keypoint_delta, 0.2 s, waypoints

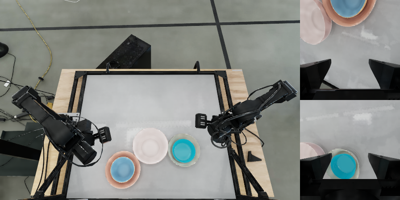R 256 815 250, -32 92 21, 94 33 -1, 79. L -233 814 172, 32 92 21, -91 36 -22, 79. Camera 1008, -1 91 42, 100 1 0

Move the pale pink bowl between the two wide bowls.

done
